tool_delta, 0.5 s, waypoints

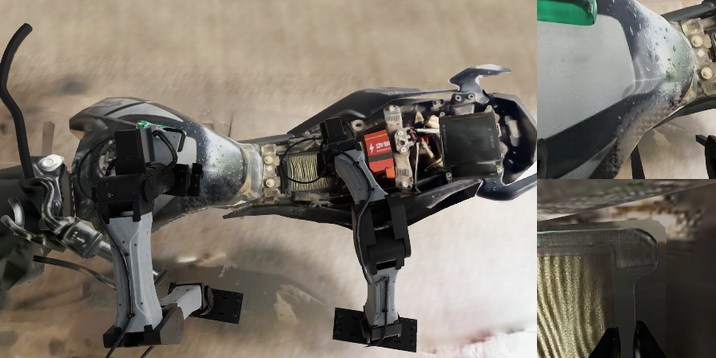R 108 1069 386, 0 98 20, 100 0 -1, 11. L -262 770 280, 7 89 46, 99 0 -16, 98. Camera 1821, -8 95 32, 100 8 0

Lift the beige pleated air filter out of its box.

R504501463502505500489 L502565518503516488475
